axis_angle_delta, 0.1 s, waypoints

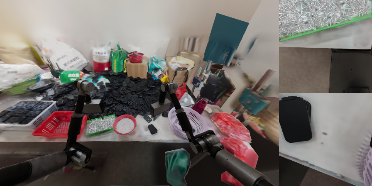R 591 -153 126, 1 -2 -100, 44 -90 2, 82. L 547 315 179, 0 -1 -100, 3 -100 1, 82. Base. Camera 142 1 716, 80 0 -61, 0 -100 0

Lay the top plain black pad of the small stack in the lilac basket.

right position: -2.6 2.9 -7.2; rotation: 0.04 0.14 0.99 5.9
left position: 0.0 0.0 0.0
base: 0.0 0.0 0.0
